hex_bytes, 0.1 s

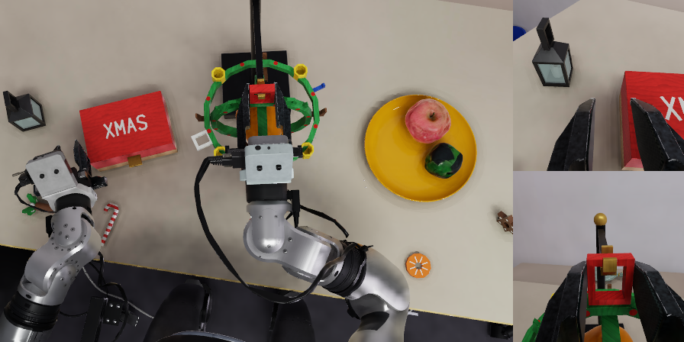R 7 544 229, -4 -18 98, 100 0 5, 30. L -296 734 214, -28 36 89, 95 -3 31, 25. Camera 828, 0 97 24, 100 0 0

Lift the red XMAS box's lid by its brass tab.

80B8068027E67F9810FFF7CB87A7A98187FF7ECFFF
